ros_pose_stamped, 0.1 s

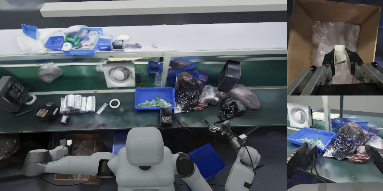R 294 -464 320, 90 34 -27, 35 -94 0, 100. L 245 631 -130, 34 6 -94, 18 -98 0, 19. Camera -163 -5 1275, 57 0 -82, -2 -100 -2
right_pose: {position: {x: 0.2944, y: -0.4645, z: 0.3200}, orientation: {x: -0.784, y: -0.143, z: -0.595, w: 0.107}}
right_gripper: {position: 0.1004}
left_pose: {position: {x: 0.2450, y: 0.6313, z: -0.1301}, orientation: {x: -0.980, y: -0.091, z: -0.176, w: 0.016}}
left_gripper: {position: 0.0190}

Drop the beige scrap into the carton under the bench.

left_pose: {position: {x: 0.2384, y: 0.6400, z: -0.1905}, orientation: {x: -0.980, y: -0.095, z: -0.174, w: 0.018}}
left_gripper: {position: 0.0073}
